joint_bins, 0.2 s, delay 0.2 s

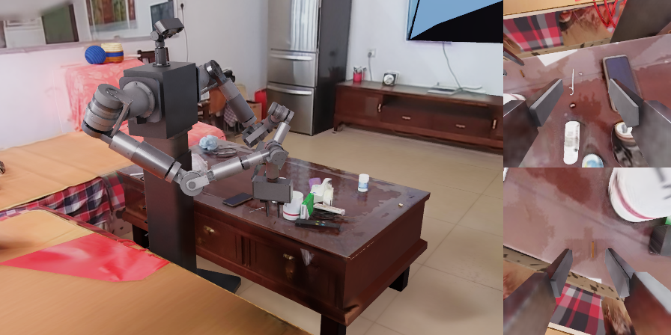R joints 148 -103 -118 -50 27 103 -60, 475 -13 42, -2 17 -99, 100 7 -1, 35. L joints -121 -77 140 -108 -65 97 53, 360 131 122, -30 -49 -82, -85 52 0, 49. Camera 991 -1675 873, -32 88 -34, 94 34 0

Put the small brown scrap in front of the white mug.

131 127 128 132 128 127 127 126 128 128 128 128 128 128 128 158
